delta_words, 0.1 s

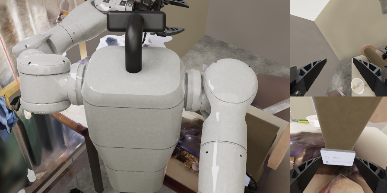R 307 1049 633, 47 56 68, 85 -7 -53, 83. L 125 663 1000, 96 -2 -26, -22 52 -83, 89. Camera 1093, 0 72 69, 100 0 0

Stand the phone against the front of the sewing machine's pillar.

R right 2 down 5 away 1 tipaway 0 close 15 L right 0 open 1
